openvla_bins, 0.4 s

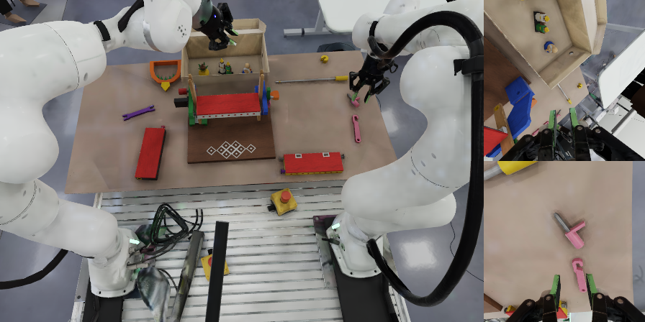R 435 -231 1059, -9 67 73, 98 18 -5, 41. L -30 -382 891, 48 2 87, 24 -97 -11, 20. Camera 939, -1 -43 -90

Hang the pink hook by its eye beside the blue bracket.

127 137 127 131 125 112 127 128 128 128 128 128 128 60
